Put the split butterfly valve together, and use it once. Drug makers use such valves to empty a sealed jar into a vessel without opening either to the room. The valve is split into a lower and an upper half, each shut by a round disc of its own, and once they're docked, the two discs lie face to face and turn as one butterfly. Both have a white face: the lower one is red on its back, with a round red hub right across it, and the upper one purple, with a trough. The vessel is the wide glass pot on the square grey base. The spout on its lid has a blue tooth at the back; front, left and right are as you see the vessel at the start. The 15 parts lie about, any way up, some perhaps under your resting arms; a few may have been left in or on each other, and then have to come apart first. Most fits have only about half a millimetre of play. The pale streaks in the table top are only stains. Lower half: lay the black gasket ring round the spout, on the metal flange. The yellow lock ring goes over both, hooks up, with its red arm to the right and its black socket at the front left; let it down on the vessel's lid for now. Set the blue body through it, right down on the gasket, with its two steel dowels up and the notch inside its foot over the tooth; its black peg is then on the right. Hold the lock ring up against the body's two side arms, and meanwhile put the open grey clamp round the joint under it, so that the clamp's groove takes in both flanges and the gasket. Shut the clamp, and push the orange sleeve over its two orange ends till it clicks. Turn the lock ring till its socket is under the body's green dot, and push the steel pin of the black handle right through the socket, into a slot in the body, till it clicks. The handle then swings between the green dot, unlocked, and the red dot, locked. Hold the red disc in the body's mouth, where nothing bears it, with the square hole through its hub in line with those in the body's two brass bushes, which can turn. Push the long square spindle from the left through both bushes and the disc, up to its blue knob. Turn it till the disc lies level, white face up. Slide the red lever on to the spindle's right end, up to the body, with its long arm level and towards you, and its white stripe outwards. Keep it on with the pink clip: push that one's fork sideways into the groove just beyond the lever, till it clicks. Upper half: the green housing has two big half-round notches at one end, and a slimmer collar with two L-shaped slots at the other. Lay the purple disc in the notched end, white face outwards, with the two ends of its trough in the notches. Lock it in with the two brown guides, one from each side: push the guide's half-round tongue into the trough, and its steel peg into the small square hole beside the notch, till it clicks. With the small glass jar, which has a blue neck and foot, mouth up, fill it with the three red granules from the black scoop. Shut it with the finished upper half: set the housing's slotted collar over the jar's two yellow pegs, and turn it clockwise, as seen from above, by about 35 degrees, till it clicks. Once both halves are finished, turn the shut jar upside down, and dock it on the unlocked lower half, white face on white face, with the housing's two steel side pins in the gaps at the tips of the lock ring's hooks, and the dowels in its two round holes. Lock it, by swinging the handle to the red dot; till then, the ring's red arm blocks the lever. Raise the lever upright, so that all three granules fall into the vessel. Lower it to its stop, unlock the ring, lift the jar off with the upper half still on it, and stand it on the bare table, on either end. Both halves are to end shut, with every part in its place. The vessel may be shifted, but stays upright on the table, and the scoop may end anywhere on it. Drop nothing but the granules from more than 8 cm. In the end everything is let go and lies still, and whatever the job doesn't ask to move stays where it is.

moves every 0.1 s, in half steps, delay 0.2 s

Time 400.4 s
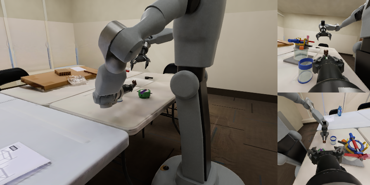C517 R500549539481562424409518537099e597481623 L493568519544506590589486457011e487500389

R503512493508496500500 L510528492496500509490
R503512493508496500500 L512530490494502509490
R505514495510494500500 L510528492495502507490e513510494
R505512495510494502500 L510528492495502507490e516512493
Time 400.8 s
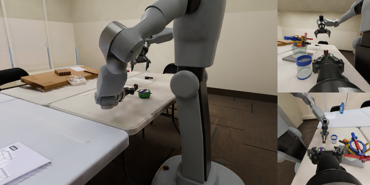C517 R501551538484567428408515535099e595481623 L495573518545512589589491456011e488501389

R503512493508494502500 L509528494495500507490
R503512494508496500500 L507526495496500509490
R503512494508496500500 L509524494497500507490
R505516493512492500500 L511524496497500507490
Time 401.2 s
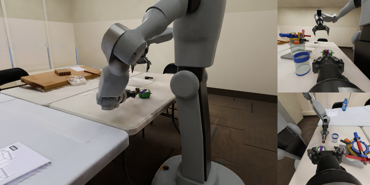C517 R502554537486571431406512532099e593480623 L497579516545518587589494455011e489502388

R510522492516490501500e473482501 L515528499495502507490
R511524488516490501500e469480500 L516526501495502507490
R510524490518490500500 L516526503495502507490
R510524490518490500500 L510514502e513512498
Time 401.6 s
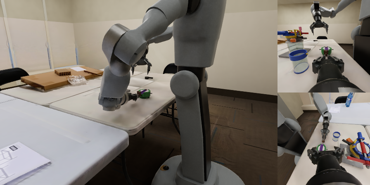C517 R504558536489577438404509528099e589479623 L499584515545523586589499454011e490502388

R509524487518488501500 L504504501e513512496
R510526490516490501500
R510522490516490501500
R510520492514492501500e466480495
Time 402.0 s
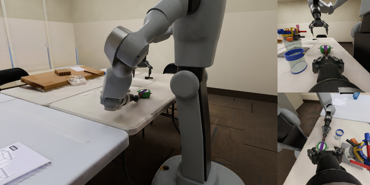C517 R506563535493585448403506522099e583477622 L501586516545526585588500453011e491504388

R506516489512492500500e464476495
R507516495514492501500
R505516495512492500500
R505514493510494500500
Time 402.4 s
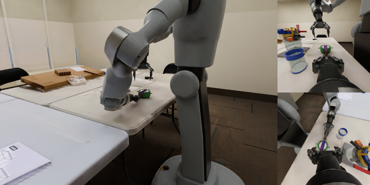C517 R507568533496590456402504517099e577474621 L501586516545526585589500454011e492504388

R505512495508496500500 Le511510496
R505508497506496501500e476476495 Le513510496
R502510498508496502500e474470495
R502510500508494502500
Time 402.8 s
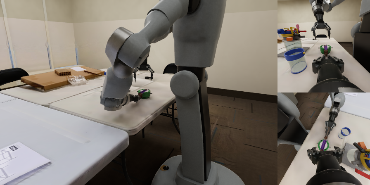C517 R509570532497592461401503513099e572473620 L501586516545526585588500453011e493505388

R505508497506496501500
R502508498506498501500
R503508496506496499500e473476491
R503508496506496499500e467470490
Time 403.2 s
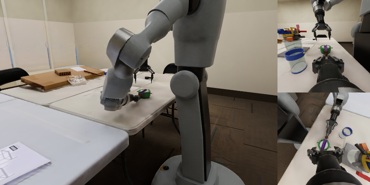C517 R509572532498594465401502511099e568470619 L501586516545526585589500454011e493505387

R500508500508496502500
R502510500508496502500 Le511508498
R503510496506496501500 Le513510498
R502508498506496501500e472472488
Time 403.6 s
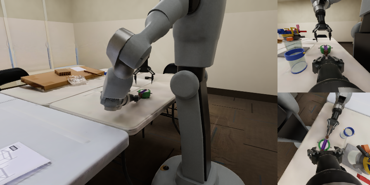C517 R510574532499595469400501508099e564466618 L501586516545526585589500453011e493505387

R502508498506496499500e468466486
R502506500508496500500
R500504500
hold
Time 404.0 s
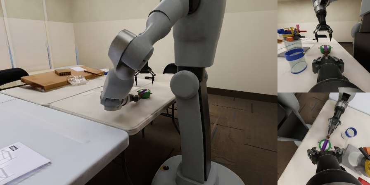C517 R511575531500596473400501506099e559463616 L501586516545526585589500454011e495506387

hold
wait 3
R500516498
R501530494
R503534493
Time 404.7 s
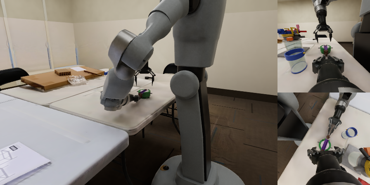C517 R511576531499597475400501506099e558462615 L501586516545526585589500454011e495506387

R501526494498498500500e478490488
R499520494e476480487
R498516502
R500516500
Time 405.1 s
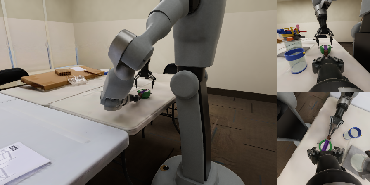C517 R511581529500596474400501505099e555464614 L501586516545526585589500454011e495506387

R500516498
R501516496e476484485
R499514496e473474482
R497506504502498500460
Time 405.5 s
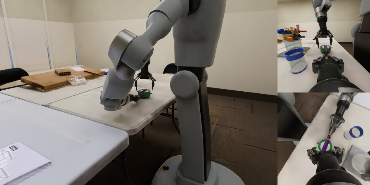C517 R511584529500597474400501505099e553463612 L501586516545526585589500454011e495506387

R497502504502500500460
R498500500500500500460
R500500500500500500460
R500500500500500500460
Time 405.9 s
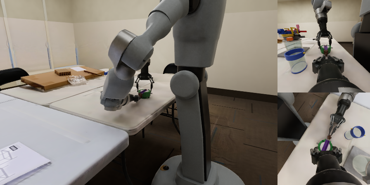C517 R511585529500597474400501504080e550460610 L501586516545526585589500454011e495506387

R498500500500500500460
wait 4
L502500500502498500490
L502500500504498499490
L504500503
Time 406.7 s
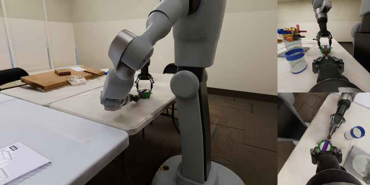C517 R511585528500597475400501504080e549460610 L501586516545526586589500454011e495506387

L501502506
L503500507
L501500506
L501500506
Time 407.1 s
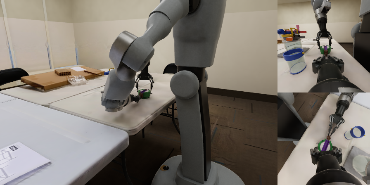C517 R511585528500597475400501504080e549460610 L502586516544524586589500454011e495507387

L503500507e511510498
L501498506e513510498
L503498507
L504498509
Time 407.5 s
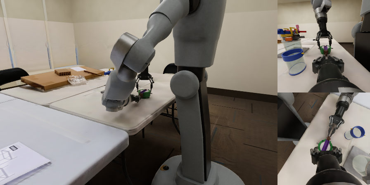C517 R511585528500597475400501504080e549460610 L502587517544524586589500454011e496509387

L506498511
L508496512
L508496512
L500500500
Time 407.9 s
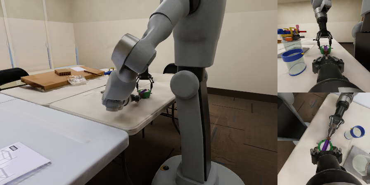C517 R511585529500597475400501505080e549460610 L502587518544525586589500454011e497509387

R501500496
R501500496
R501500496
R501500496
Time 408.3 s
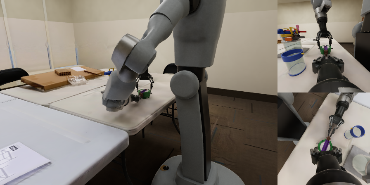C517 R511585529500597475400501505080e549460610 L502587518544524586589500454011e497509388

R501500496 L500500498
L499500496
L497500495498500502490
L497498495
L498498498
L498498500
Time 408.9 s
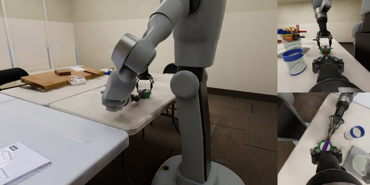C517 R511585529499597475400501505080e549460610 L502587517544525586589500454011e497509387

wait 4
L499500504
L501498504
L503498507
L505498507
L503500507
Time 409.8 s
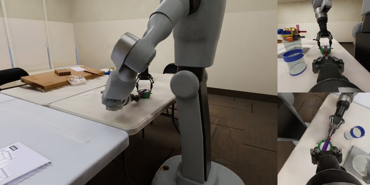C517 R511585529500597475400501505080e549460610 L502586518544525586589500455011e497508387

L503500507
L502500509
L502500509
L504498509
